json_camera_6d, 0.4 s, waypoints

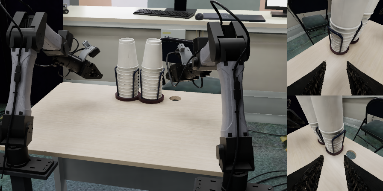R 113 -76 1479, -54 14 83, 83 -9 56, 47. L -188 -85 1553, 72 36 59, 52 29 -81, 47. Camera 641, 0 -92 -39
{"right": {"position": [0.113, -0.076, 1.479], "rotation": [-0.152, -0.986, 0.068, 0.827, -0.089, 0.555], "gripper": 0.047}, "left": {"position": [-0.188, -0.085, 1.553], "rotation": [0.458, -0.889, -0.024, 0.517, 0.288, -0.806], "gripper": 0.047}}

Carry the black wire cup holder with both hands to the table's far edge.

{"right": {"position": [0.114, -0.072, 1.480], "rotation": [-0.190, -0.979, 0.077, 0.821, -0.116, 0.559], "gripper": 0.047}, "left": {"position": [-0.183, -0.093, 1.547], "rotation": [0.443, -0.896, -0.030, 0.499, 0.274, -0.822], "gripper": 0.047}}
